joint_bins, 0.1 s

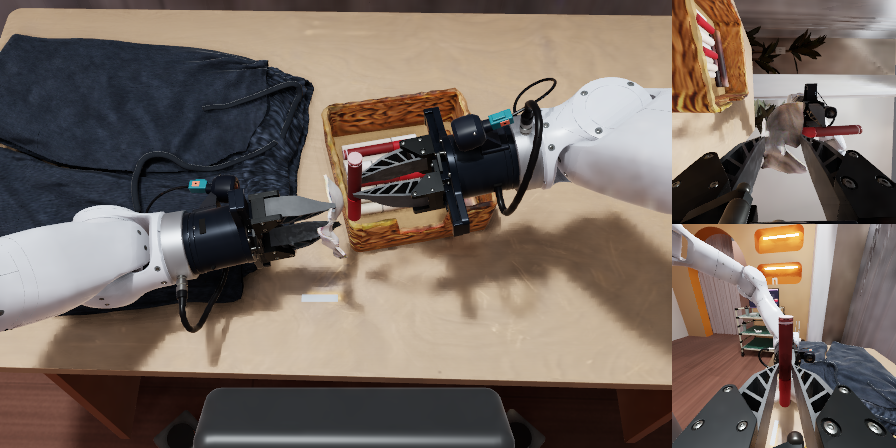R joints 2 -51 -45 -76 96 -38 62, 402 -16 215, -14 98 -14, 99 14 0, 13. L joints 27 -46 24 -73 -134 29 -61, 397 20 153, 14 -99 9, -1 9 100, 38. Camera 8 3 851, 48 1 -88, 0 -100 -1

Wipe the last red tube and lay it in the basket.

128 128 128 128 128 128 128 0 124 133 127 120 126 130 133 0
